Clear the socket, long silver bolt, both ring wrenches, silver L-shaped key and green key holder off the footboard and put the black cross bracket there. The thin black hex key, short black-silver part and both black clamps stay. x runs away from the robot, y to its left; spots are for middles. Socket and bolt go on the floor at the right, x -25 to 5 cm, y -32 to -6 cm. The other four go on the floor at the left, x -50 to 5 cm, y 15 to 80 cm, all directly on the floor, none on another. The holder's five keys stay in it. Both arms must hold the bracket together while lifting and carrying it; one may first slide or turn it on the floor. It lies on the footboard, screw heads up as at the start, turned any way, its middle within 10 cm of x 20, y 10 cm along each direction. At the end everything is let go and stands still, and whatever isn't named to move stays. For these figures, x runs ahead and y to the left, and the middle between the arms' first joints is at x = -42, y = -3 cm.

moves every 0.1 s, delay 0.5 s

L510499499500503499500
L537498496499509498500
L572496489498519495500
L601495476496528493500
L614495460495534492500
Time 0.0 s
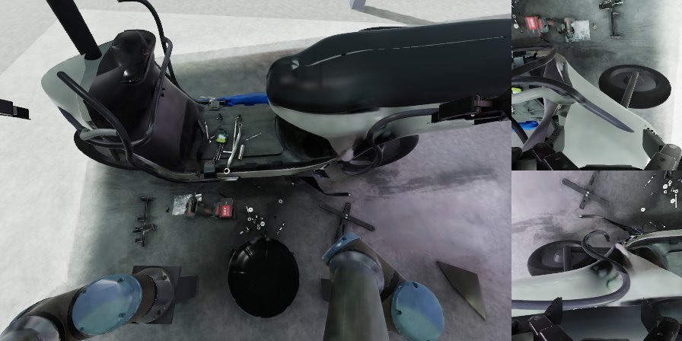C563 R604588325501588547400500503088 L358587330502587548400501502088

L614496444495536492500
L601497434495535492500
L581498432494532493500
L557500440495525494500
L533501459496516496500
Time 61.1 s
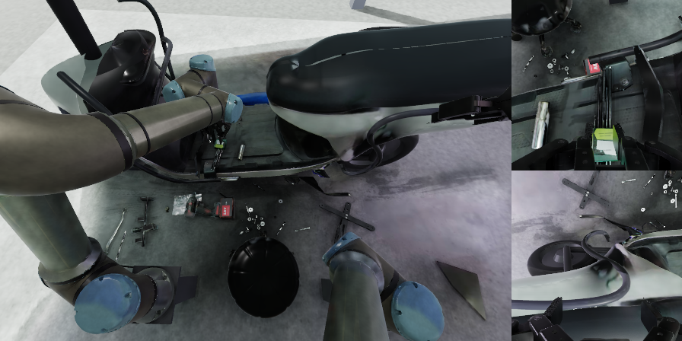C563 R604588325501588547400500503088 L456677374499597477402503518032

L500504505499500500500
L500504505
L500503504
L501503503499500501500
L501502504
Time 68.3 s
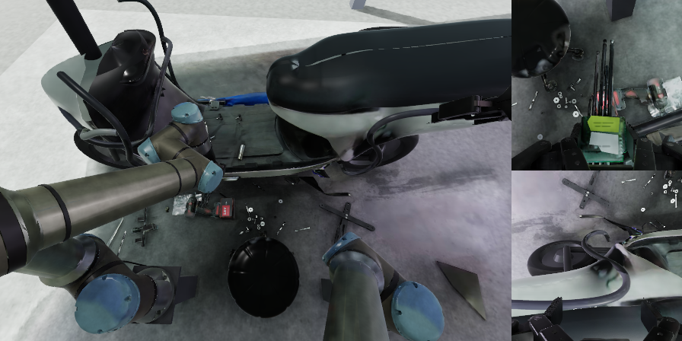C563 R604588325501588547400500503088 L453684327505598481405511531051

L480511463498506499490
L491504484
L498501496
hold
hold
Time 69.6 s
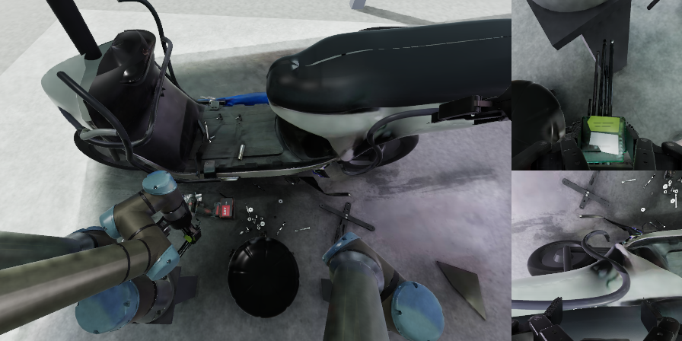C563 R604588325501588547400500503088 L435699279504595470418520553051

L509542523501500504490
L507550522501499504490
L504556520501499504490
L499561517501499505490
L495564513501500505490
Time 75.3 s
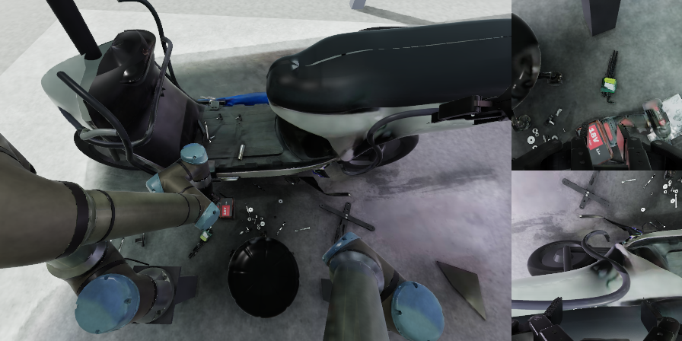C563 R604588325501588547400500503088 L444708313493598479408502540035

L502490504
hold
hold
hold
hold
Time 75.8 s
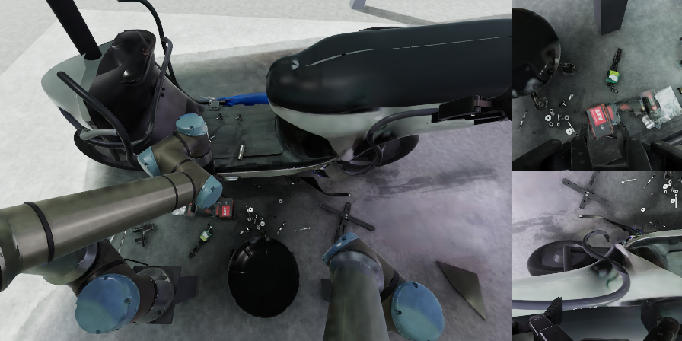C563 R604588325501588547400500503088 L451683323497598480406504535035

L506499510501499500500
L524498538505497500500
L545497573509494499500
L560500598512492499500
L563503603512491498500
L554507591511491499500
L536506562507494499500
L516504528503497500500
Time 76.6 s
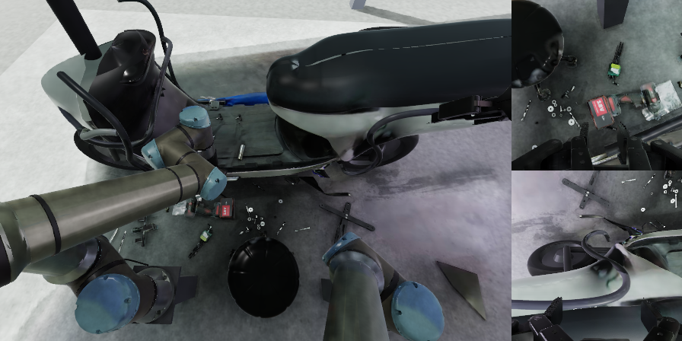C563 R604588325501588547400500503088 L457681331498599484405503533035

L504502507
hold
hold
hold
hold
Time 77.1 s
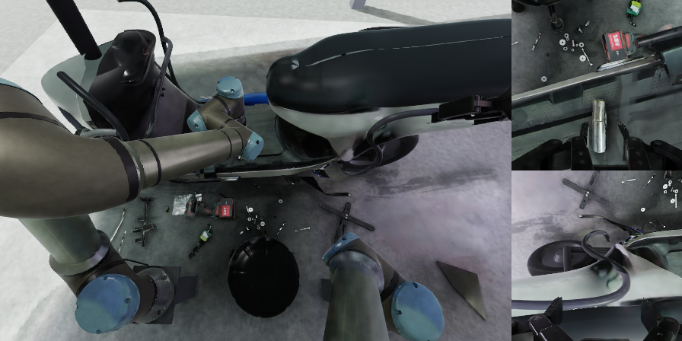C563 R604588325501588547400500503088 L480683369501600499402501522035

L500505499
L500508499500499500500
L501512499
L501512499
L501513499
L500512499
L500511499
L500510499
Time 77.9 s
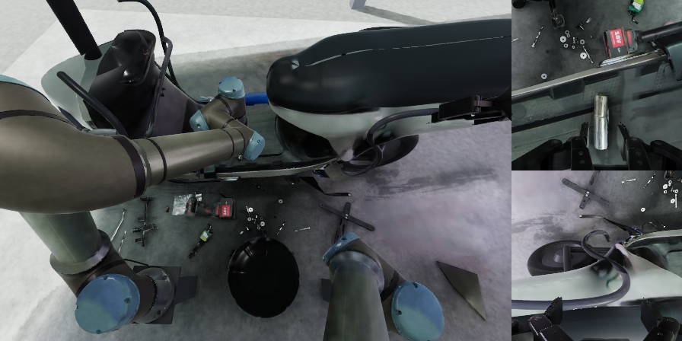C563 R604588325501588547400500503088 L480685370501600500402501521035

L500508499
L500507499
L500504499
L501503499
L501502499500500500465
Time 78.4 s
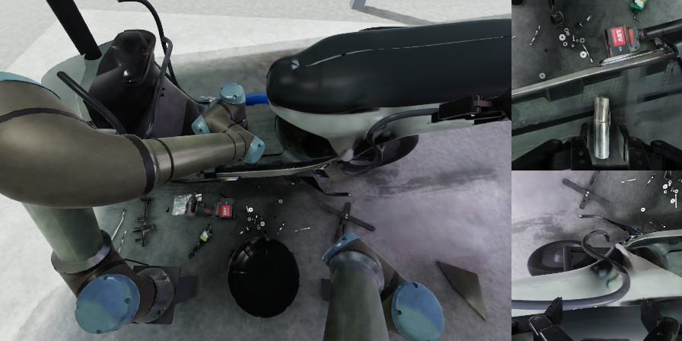C563 R604588325501588547400500503088 L480689370501600500402501520035

L501502499500500500465
L500501499500500500466
L500500499500500500480
L500500499500500500480
L500500499500500500480
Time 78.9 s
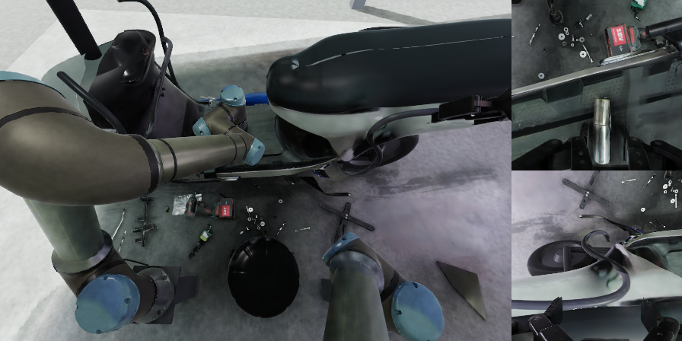C563 R604588325501588547400500503088 L480692370501600500402501520035

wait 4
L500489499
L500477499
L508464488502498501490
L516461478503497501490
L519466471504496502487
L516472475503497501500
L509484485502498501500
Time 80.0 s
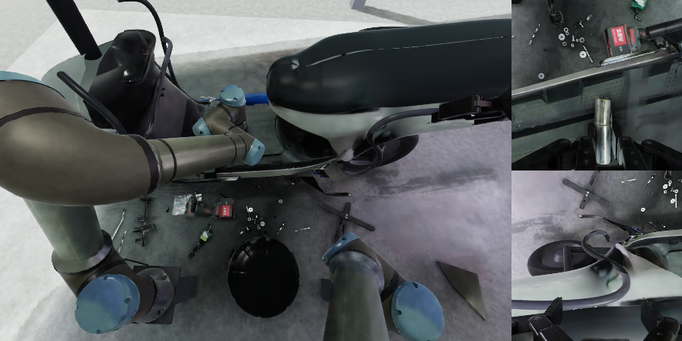C563 R604588325501588547400500503088 L480690370500600499402501520021

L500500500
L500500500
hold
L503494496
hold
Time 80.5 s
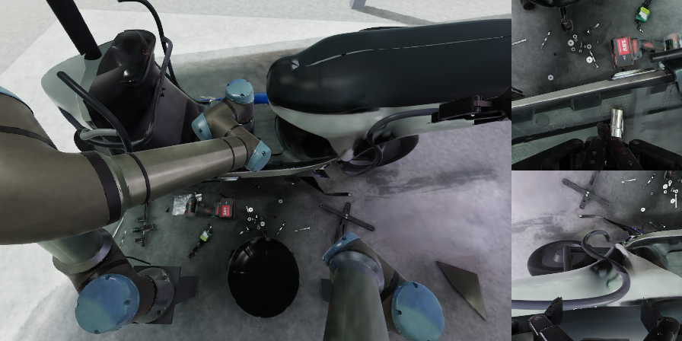C563 R604588325501588547400500503088 L486676361498600504401498515000

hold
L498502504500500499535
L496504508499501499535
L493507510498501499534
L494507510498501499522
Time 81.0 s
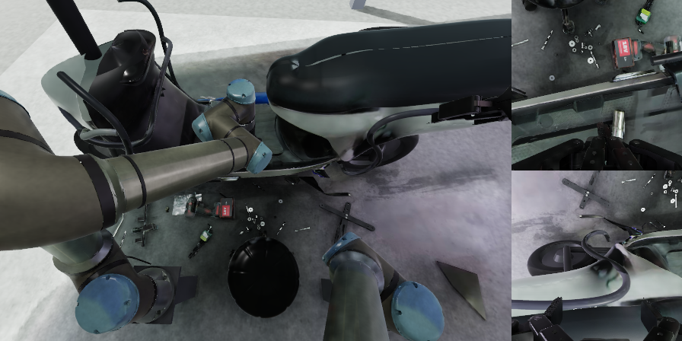C563 R604588325501588547400500503088 L486675360498600504401498515000

L493508510499501499510
L494507511
L494508511499501499500
L494507511
L494509510498501499500
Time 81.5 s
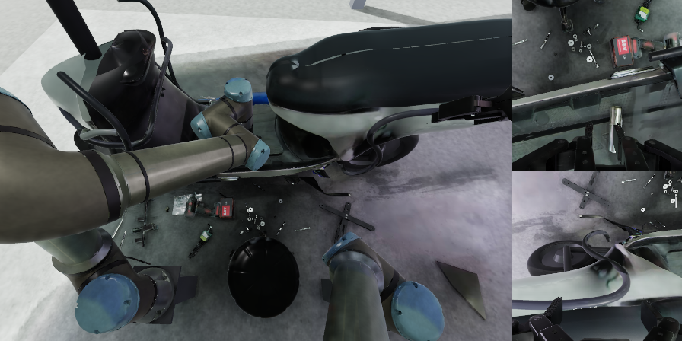C563 R604588325501588547400500503088 L485677362499600503401499516030

L495510510
L496512508
L497513506499500499500
L498514503
L499515502
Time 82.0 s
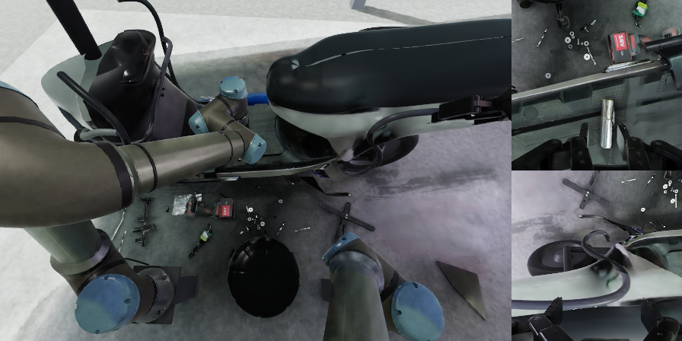C563 R604588325501588547400500503088 L482680367501600501402500518035

L500515501
L500515500
L500514499
L500512500
L500509500
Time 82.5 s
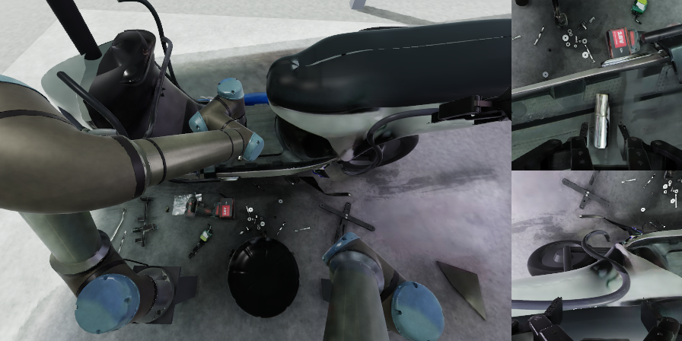C563 R604588325501588547400500503088 L480685370502600500402502518035

L500507500
L500504499
L500504499
L500502499500500500464
L500502500500500500464
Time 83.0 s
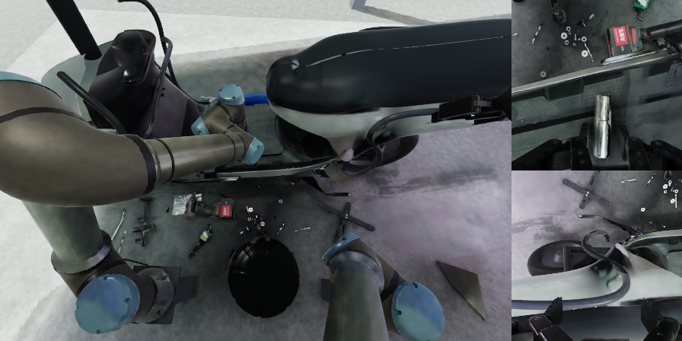C563 R604588325501588547400500503088 L480691370502600500402502518035

L500501500500500500466
L500501500500500500480
L501501500500500500480
L500501500500500500480
hold
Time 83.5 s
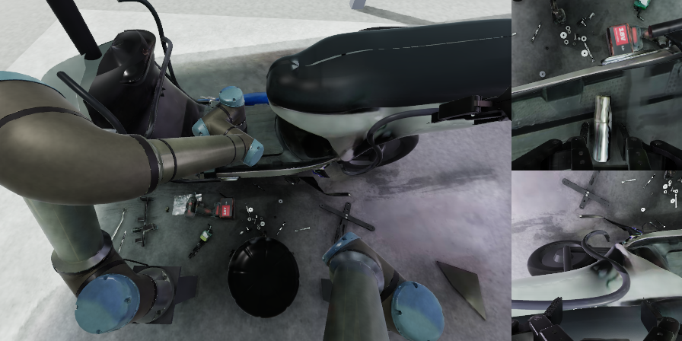C563 R604588325501588547400500503088 L480692370502600500402502518028

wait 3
L500490500
L500478500
L508466490501499501490
L516462481503498502490
L520466475503497502490
L517472478503497502490
L510485487
L505493495
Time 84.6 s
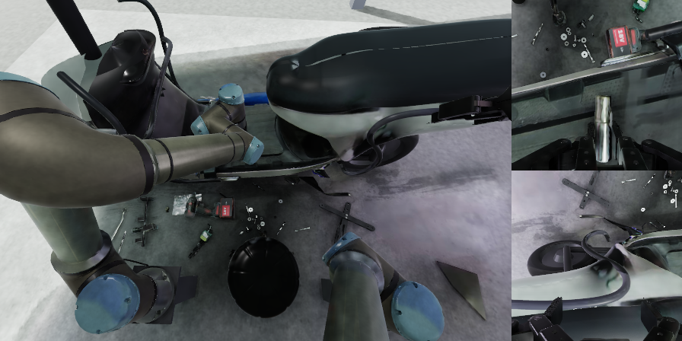C563 R604588325501588547400500503088 L480688370501600500402501518021

hold
hold
L516500491499502498490
L552504466497506494490
L594507431494512488490
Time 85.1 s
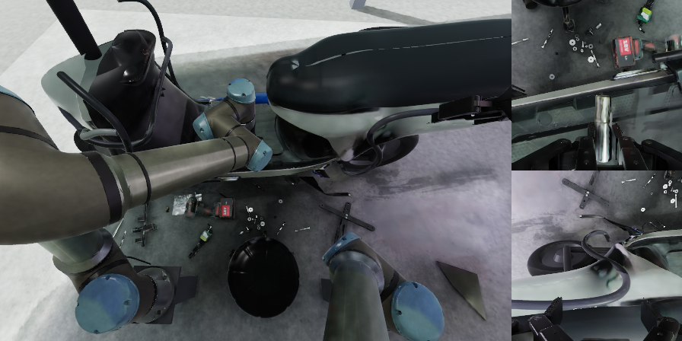C563 R604588325501588547400500503088 L487677361498600504401498514021

L613509402491515486490
L574505431494510491490
L558503435494508493490
L539502453496506495490
L532502459496506496490
L508501489
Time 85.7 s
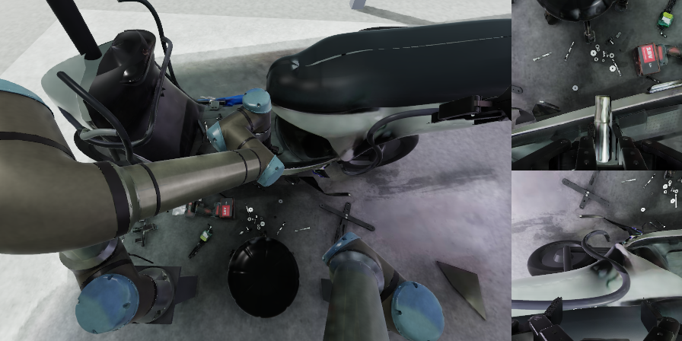C563 R604588325501588547400500503088 L508678346508600499403508524021

hold
hold
hold
L503505501
L511520503500499501490
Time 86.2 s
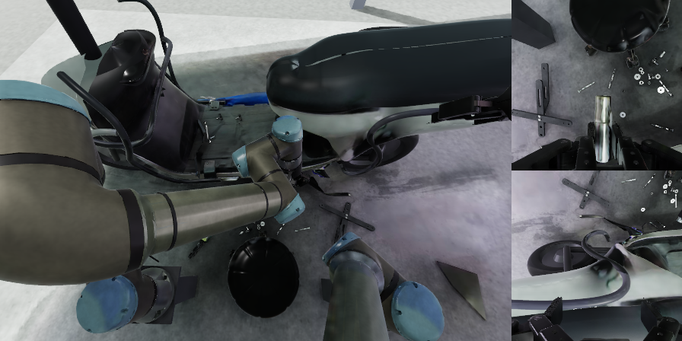C563 R604588325501588547400500503088 L531679322517598490408519534021

L523543506501497503490
L533567507501496504490
L537588506502496506490
L536605503502496506490
L530617499503495507490
L522623495503495506490
L513623490503495506490
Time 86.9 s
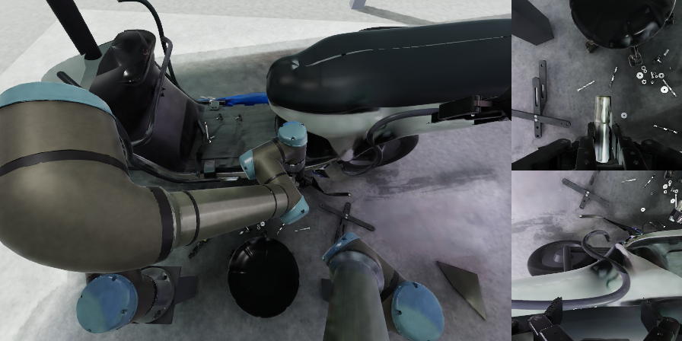C563 R604588325501588547400500503088 L536689323515598490407517532021

L505615487503496506490
L498600487503496505490
L494578489503497504490
L494549492502498502490
L497522496
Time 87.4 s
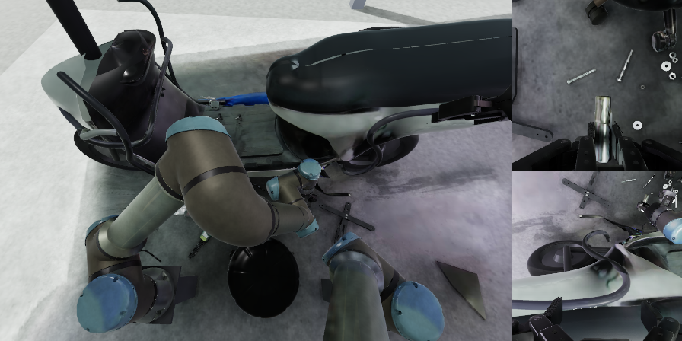C563 R604588325501588547400500503088 L549739323506600494404507525021

L500504499
hold
hold
hold
L501504501
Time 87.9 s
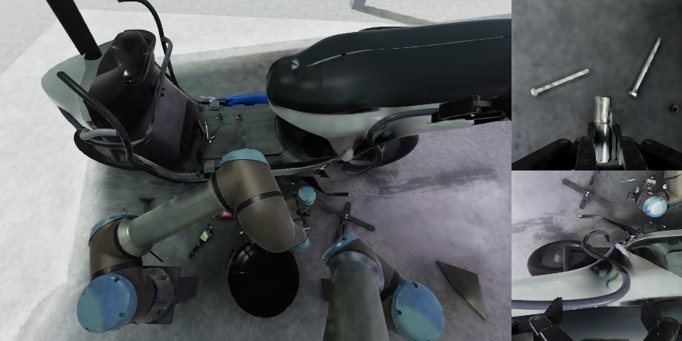C563 R604588325501588547400500503088 L548776318499600498402500521021

L501509500
L501513500
L499512500
L500509500
L500506500
L500503500500500500514
L499502500500500500514
L499501500500500500514
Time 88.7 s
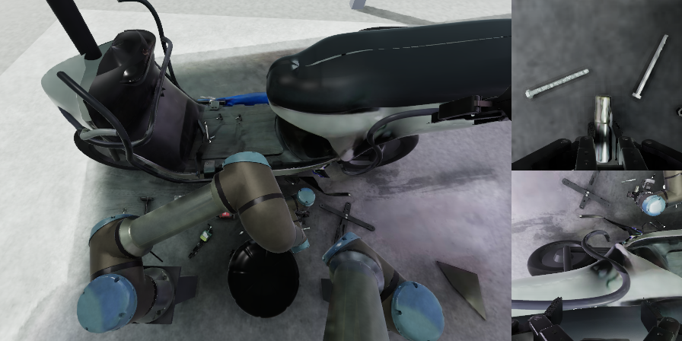C563 R604588325501588547400500503088 L548779318499600499402500521021

L499501500500500500507
hold
hold
hold
hold
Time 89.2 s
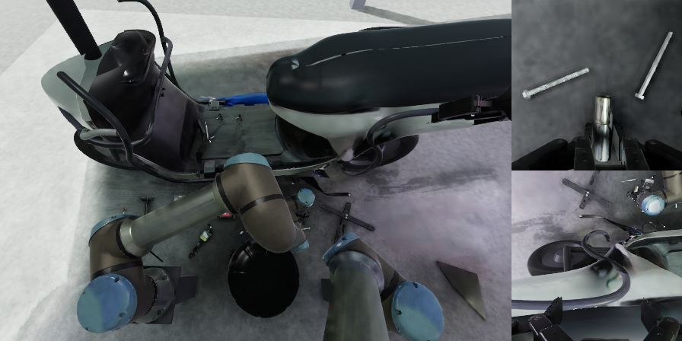C563 R604588325501588547400500503088 L549781318500600499402500521031

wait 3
L499487500
L498473500
L491454502
L485446504500499498500
L479441505500499497484
L478441505500499496484
L477441505501499497485
L476442506501499497500
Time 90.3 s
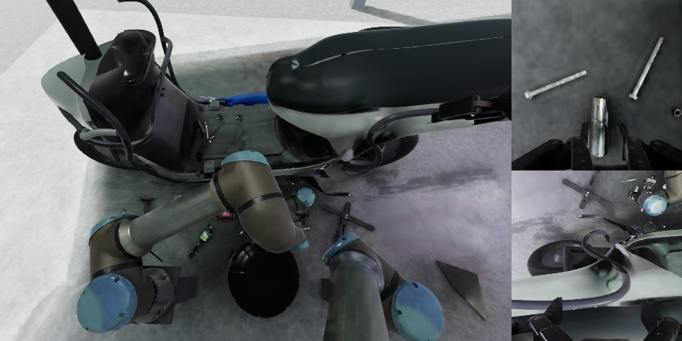C563 R604588325501588547400500503088 L548778318499600498402500521034

L477442506501499497500
L476442506
L476442506500498498500
L475442506500498497500
L475443507501498497500
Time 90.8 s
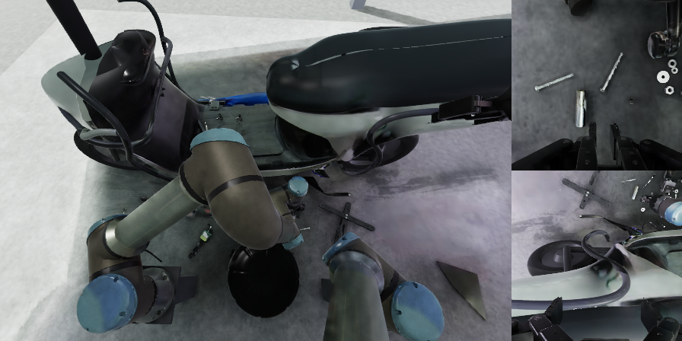C563 R604588325501588547400500503088 L538753319503600499402503520018

L476443506501499497500
L476443507
L475443507501499497500
L475443507501499497500
L475443507501498497500
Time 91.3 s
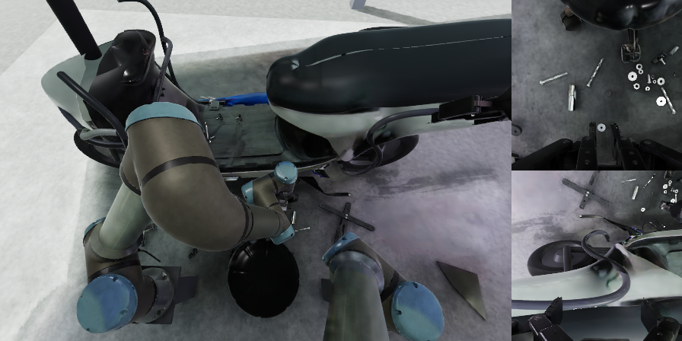C563 R604588325501588547400500503088 L526725322507600500402507517018

L475443508
L475443508500499498500
L479451507500499498500
L482459506
L490478503
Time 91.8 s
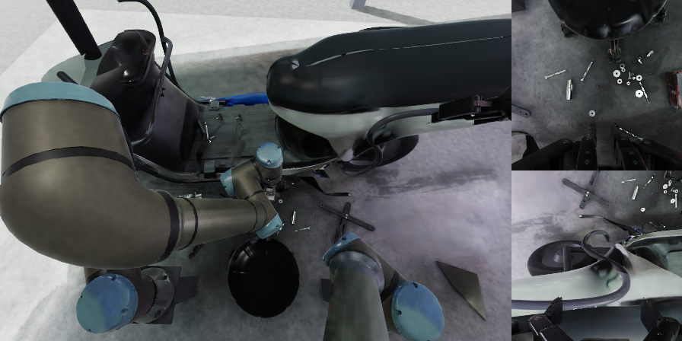C563 R604588325501588547400500503088 L514700325510599501402510516018

L497489502
hold
hold
hold
hold
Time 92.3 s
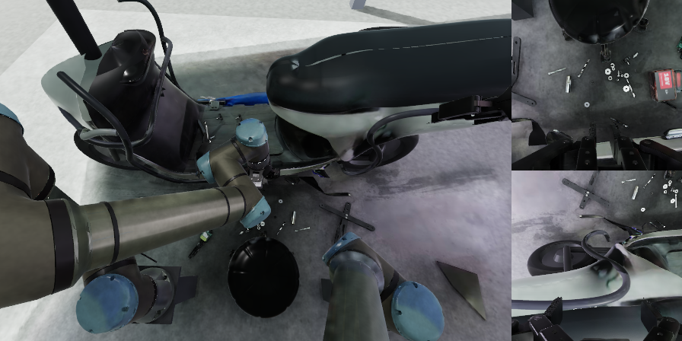C563 R604588325501588547400500503088 L504678328513599502402512514018

L498500511501498500500
L490501543504492503500
L473502588507483507500
L451504626509476511500
L425507647510471514500
L444506598506481510500
L429506596506480511500
L410507598506479512500
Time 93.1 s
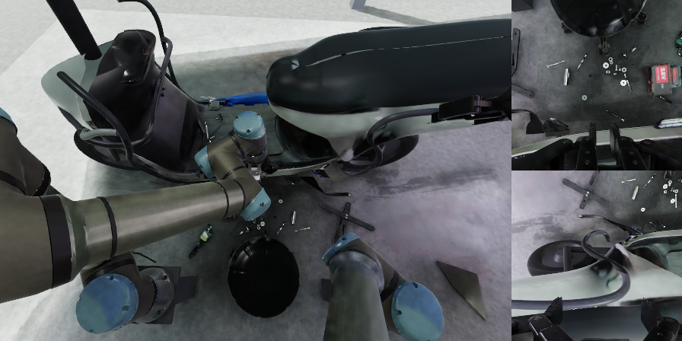C563 R604588325501588547400500503088 L502677338511599505401510508018

L419506587506481510500
L422507565504484509500
L426506553503486509500
L424505555503485509500
L465504522501494504500
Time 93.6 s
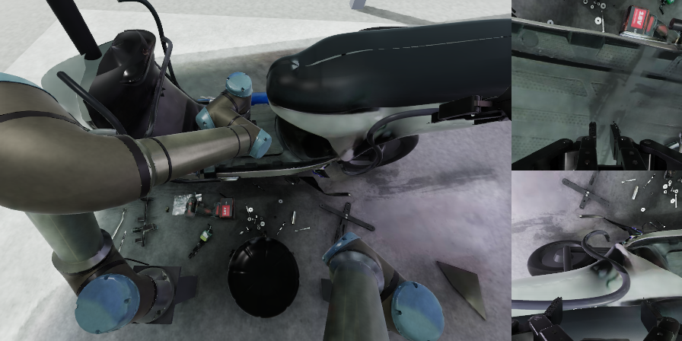C563 R604588325501588547400500503088 L474679389489598517404494474018

L491501505
hold
hold
hold
L499500499
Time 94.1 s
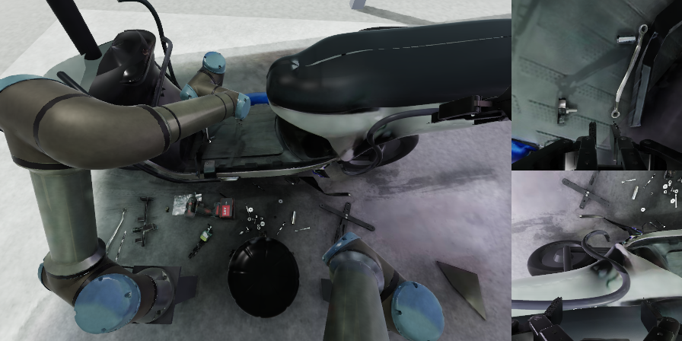C563 R604588325501588547400500503088 L439682419470594518415483450018

L498501499
L498501498
L498501499
L498501498
L498501499
L498501498
L499501499
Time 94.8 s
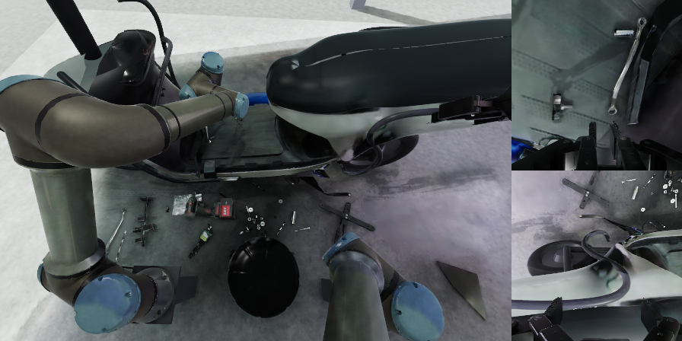C563 R604588325501588547400500503088 L438683419470594518415482450018

L499501498
hold
L499501498
L499501499
L498501498
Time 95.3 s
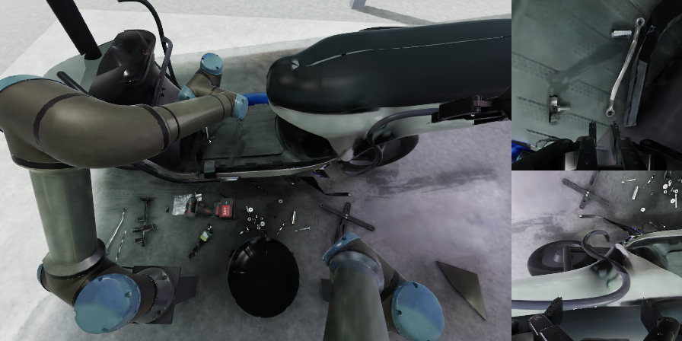C563 R604588325501588547400500503088 L437683418470594518415482450018

L498501499
L498501498
hold
L499501498
L499501499
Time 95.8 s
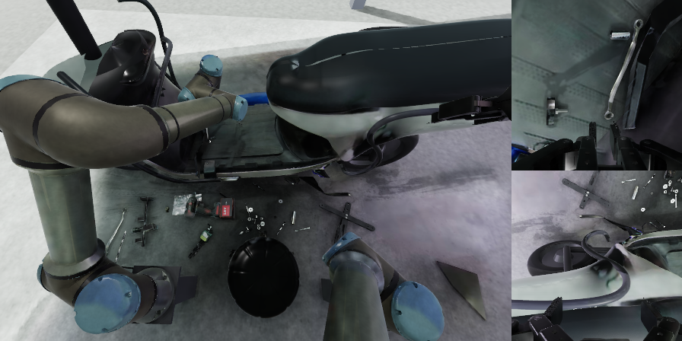C563 R604588325501588547400500503088 L437684417470594518415482450018

L498501499
L498501499
L498501499
L499501498
L499501499
